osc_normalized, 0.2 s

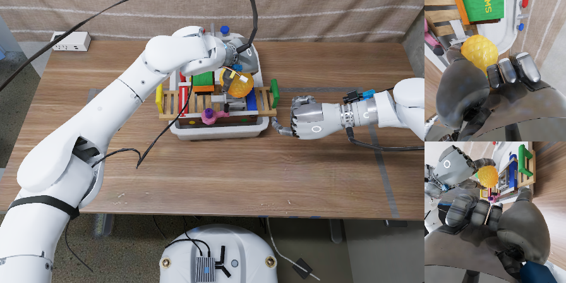R 565 -191 212, 81 33 -49, 35 -93 -4, 58, tips -56 -129 235, -52 -197 236, -20 -142 134, 1 -143 131, 21 -149 123. L 689 -51 204, 37 32 -87, 66 -75 1, 78, tips -76 122 220, -78 218 219, -32 149 122, -11 150 120, 9 156 112. Camera 158 9 845, 46 1 -89, -1 -100 -1

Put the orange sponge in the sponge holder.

[0.000, 0.000, 0.000, 0.000, 0.000, 0.000, -0.25, 0.000, 0.000, 0.000, 0.000, 0.000, 0.000, 0.000, 0.000, 0.000, 0.000, 0.000, 0.000, 0.000, 0.000, 0.000, 0.021, 0.005, -0.031, 0.009, -0.003, -0.019, 0.25, 0.000, 0.000, 0.000, 0.000, 0.000, 0.000, 0.000, 0.000, 0.000, 0.000, 0.000, 0.000, 0.000, 0.000, 0.000]
